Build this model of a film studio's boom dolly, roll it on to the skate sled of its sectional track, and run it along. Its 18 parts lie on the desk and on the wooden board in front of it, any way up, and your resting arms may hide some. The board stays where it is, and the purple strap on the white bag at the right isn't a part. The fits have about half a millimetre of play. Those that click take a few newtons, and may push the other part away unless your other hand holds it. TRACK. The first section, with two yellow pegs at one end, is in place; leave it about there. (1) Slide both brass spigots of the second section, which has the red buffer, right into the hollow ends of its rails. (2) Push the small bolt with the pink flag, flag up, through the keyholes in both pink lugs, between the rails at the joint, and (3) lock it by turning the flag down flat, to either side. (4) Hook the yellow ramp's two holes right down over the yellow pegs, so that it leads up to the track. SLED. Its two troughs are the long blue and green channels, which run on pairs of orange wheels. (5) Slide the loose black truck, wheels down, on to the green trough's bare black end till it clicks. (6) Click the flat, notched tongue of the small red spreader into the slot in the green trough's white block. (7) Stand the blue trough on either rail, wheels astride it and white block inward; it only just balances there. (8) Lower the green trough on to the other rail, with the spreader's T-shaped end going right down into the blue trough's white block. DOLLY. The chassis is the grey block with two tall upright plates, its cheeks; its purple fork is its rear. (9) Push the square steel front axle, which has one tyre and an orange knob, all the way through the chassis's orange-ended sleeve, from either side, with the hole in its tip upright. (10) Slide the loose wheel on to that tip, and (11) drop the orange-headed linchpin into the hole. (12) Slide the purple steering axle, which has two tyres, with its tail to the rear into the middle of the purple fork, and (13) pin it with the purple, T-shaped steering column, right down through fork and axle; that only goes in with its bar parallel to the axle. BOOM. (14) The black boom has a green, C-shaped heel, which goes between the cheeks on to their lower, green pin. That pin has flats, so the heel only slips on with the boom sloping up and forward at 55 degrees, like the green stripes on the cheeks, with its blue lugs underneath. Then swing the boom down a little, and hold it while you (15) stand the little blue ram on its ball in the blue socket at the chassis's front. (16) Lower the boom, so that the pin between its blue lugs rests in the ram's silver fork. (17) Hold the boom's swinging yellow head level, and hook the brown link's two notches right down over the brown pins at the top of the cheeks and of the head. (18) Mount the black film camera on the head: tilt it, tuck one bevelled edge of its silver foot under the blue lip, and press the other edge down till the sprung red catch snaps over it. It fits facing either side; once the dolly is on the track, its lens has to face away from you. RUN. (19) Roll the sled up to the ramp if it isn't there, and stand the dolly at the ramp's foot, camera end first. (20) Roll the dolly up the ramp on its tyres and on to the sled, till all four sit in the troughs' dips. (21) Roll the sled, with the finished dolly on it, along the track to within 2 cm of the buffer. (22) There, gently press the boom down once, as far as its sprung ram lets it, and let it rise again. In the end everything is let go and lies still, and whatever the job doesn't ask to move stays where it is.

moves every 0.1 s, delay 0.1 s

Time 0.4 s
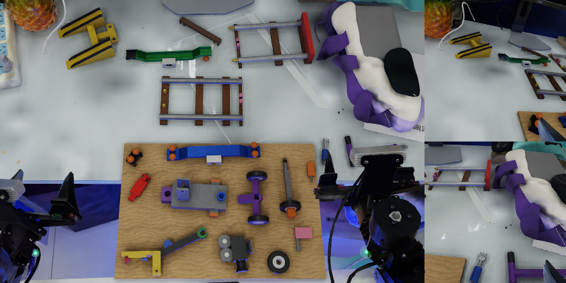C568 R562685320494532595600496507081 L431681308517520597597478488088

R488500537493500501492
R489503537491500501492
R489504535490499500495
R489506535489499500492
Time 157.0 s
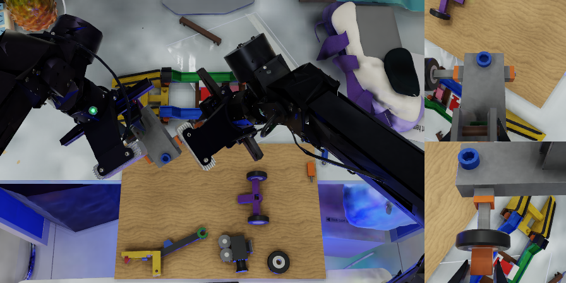C568 R496677326444581515444450566016 L472670320546589500417543464022

R497502499
R494504498
R492505498
R492506498
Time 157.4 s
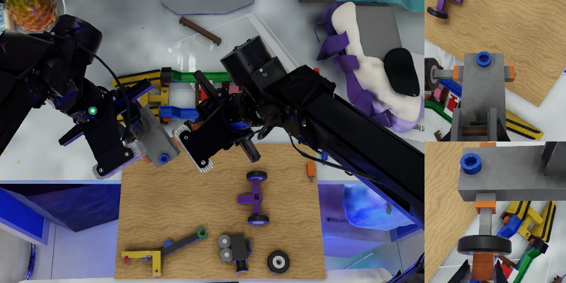C568 R495677326443581514444449566016 L472670320545589499417542463022

R491505497 L502499500
R494504498 L503499500
R494503498 L503498500
R494503498 L503498500
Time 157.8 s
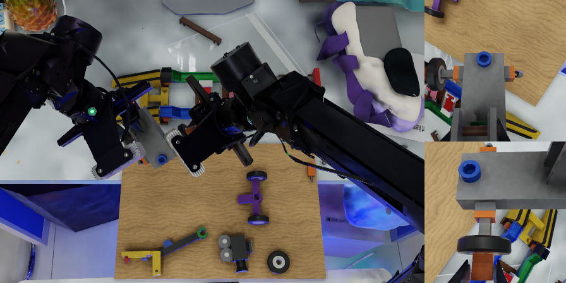C568 R492679325444581515444449566016 L471671320544590499417541463022

R493504497 L502498500
R494504497 L502499500
R494504498
R496502499
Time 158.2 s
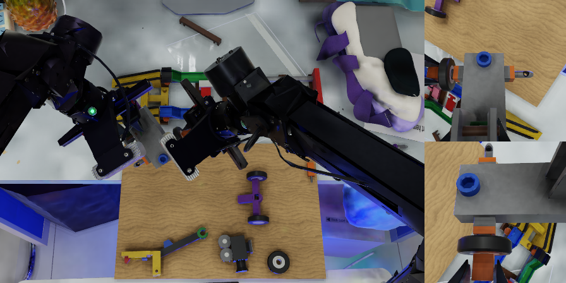C568 R490680324444581515444449566016 L471670320545589500417542463022

R498501499
R498501499
R498501499
R498501499
R498501499
R498500498
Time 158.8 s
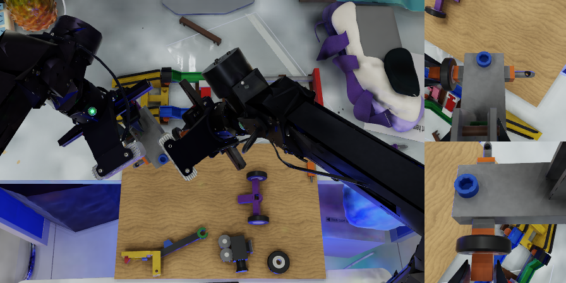C568 R490680324444582515444450566016 L471670320545589499417542463022

R499500498
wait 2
L502499500
L501499500
hold
R499500499500500500510
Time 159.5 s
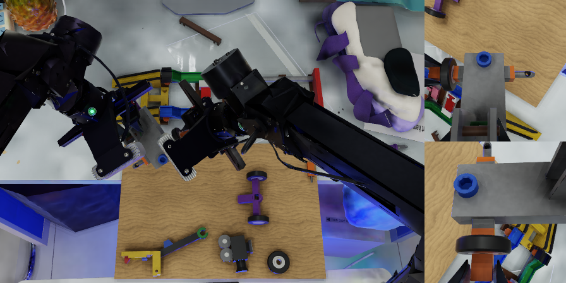C568 R490681324444582516444450566016 L471671320545589499417541463022

R499500499500500500510 L501499500
R499499500500500501506 L502499500
R498498500 L502499500
R498498500 L502499500
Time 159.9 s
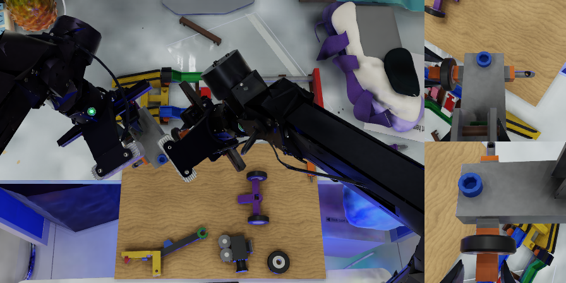C568 R490681323445582515444450567025 L471670320545589500417541463022

R498498500 L502499500
R498498500 L502499500
R498498500 L502499500
R500495500 L502499500
R502492499 L502499500
R508486497
R513481495
R519487488496503498500 L496501503498497500490
R524497482492508495500 L490503505497493502490
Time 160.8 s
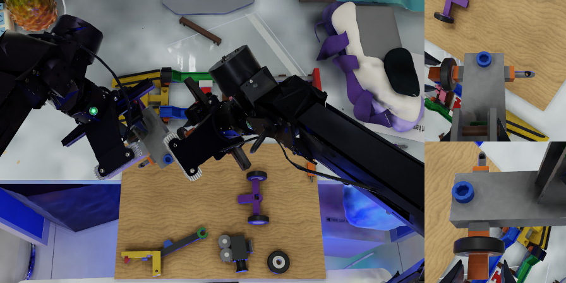C568 R492675322442580515446448566025 L474669320549587499418545464022

R528511476488513491506 L486505508494487502490
R531520475487517489506 L481508509490482503490
R533523476488519487507 L480508508488480502490
R533523477488519487500 L481509507488480502490
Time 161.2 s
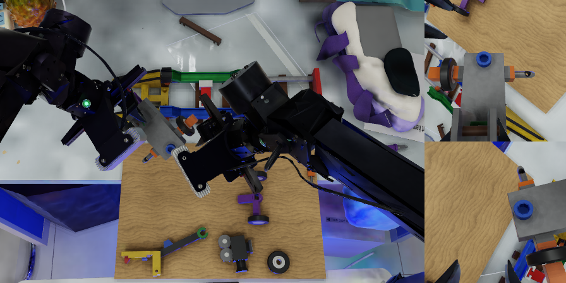C568 R498677312448585509451461578031 L472667323555584501427548451022

R532522478489519487505 L482509507487480502490
R533522477490518486500 L482509507487480501490
R533522477491518486506 L482509507487480501490
R533522477492518485500 L483509508487480501490
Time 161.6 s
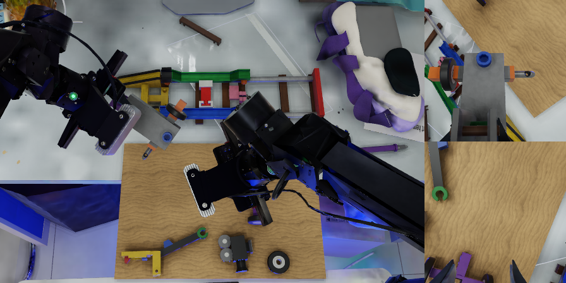C568 R506684301459591505463479590038 L469667326560580504444545431022

R533521477493517485505 L483509508487480501490
R533521477494516485500 L483510508487480501490
R533521477495516485505 L483510508487480501490
R533521477496515484500 L484510508487480501490
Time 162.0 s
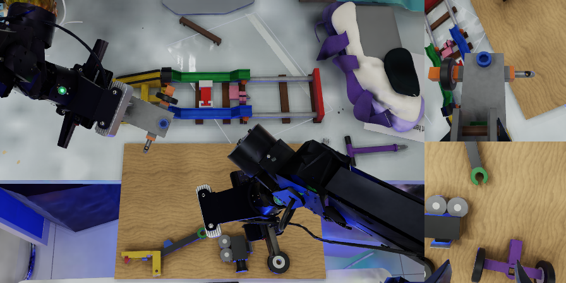C568 R514691290471596500477493597044 L466667330564577508464539415022

R533520477497514484506 L484510508487480500490
R534519477498513484500 L483510509486480500490
R534519478499512483506 L483509509486480500490
R533519478500511483500 L483510510487480500490
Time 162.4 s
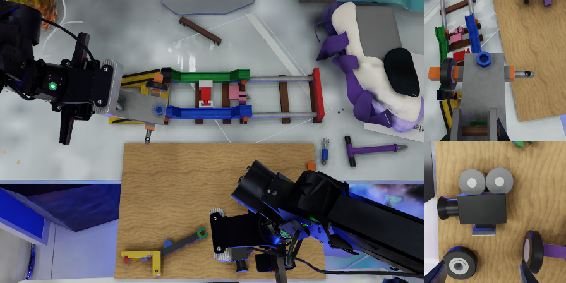C568 R522698279483599497489501599051 L463667334566574513486529405022

R529516484502509485500 L484510510487480500490
R526511490503507488500 L483511511486480500490
R519506499503505491500 L483510511486480499490
R515503504503503493500 L483511511486480499490
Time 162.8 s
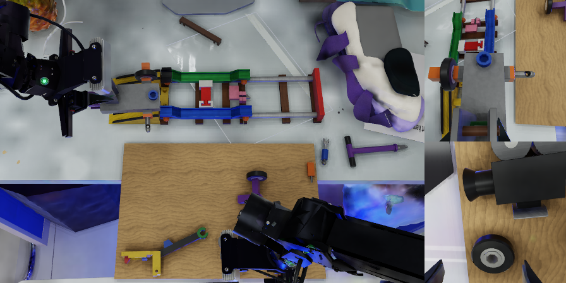C568 R528703272493600496497504600054 L460667339568571518508517402022

R513501506504502493500 L483511512487479499490
R513501506504501493500 L483513512487480499490
R513501506503501494500 L485512508490486501490
R513501507503501494500 L486512507491488502490
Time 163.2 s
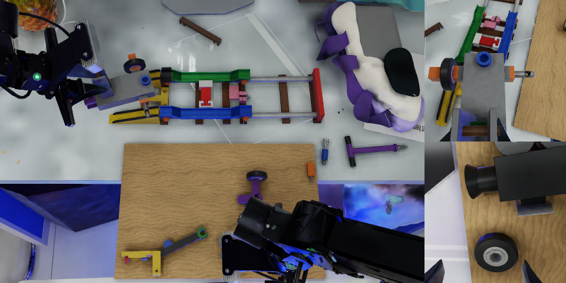C568 R529703271495600497498503600054 L456667343569569524529505404022

R509501505502501495500 L487511505491489502490
R506501502502500497500 L486511507492488502490
R503500501 L486510507493489502490
L488510504494492503490
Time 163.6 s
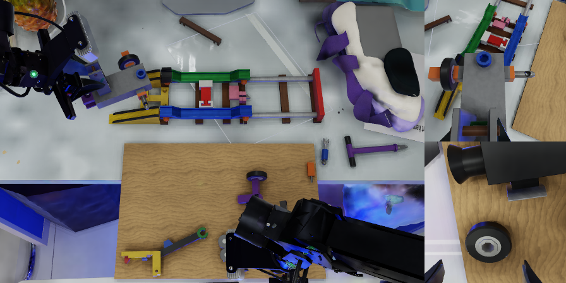C568 R531703273499600499499501600054 L455668346568568527539497408022

L488512503494492503490
L487512504493491503490
L487511505494491503490
L489511503495493504490
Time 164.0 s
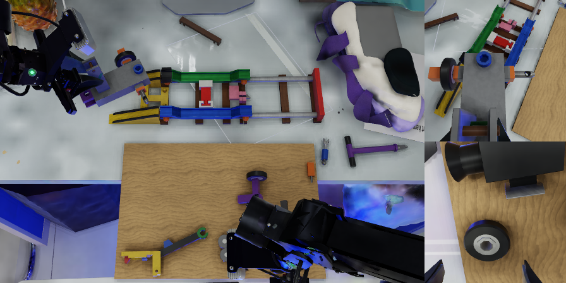C568 R531703273499600500499500600054 L453669347568567529545493411022

L490510501497495504490
L490510499497496505490
L490510499497497505490
L490509499497497505490
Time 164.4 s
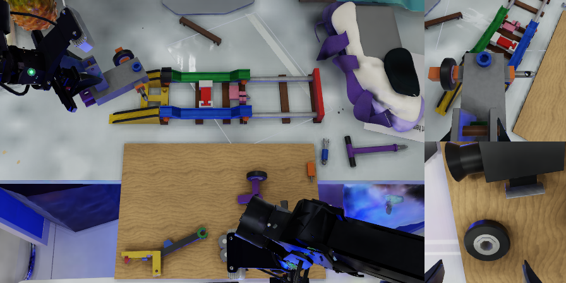C568 R531703273499600500499500600054 L453669348568567529547491412022

L491509499497497505490
L494506500498498504490
L497504500
L499502500
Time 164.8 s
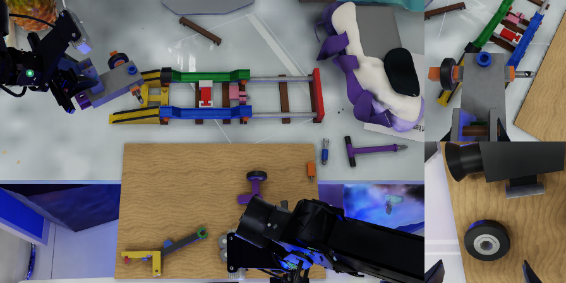C568 R531703273499600500499500600054 L451671347565570529549491413022

hold
hold
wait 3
R500505500
R500509500499501500500
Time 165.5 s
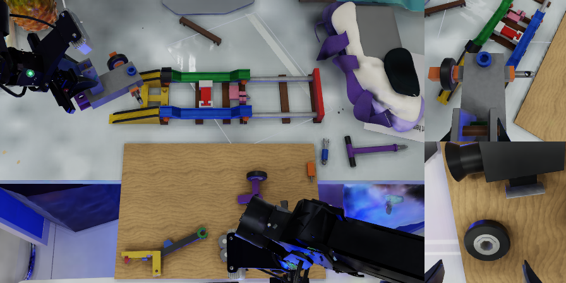C568 R531704273499600500499500600054 L451671347564571529549491413022

R499507501
R498507501
R498508501
R498509500
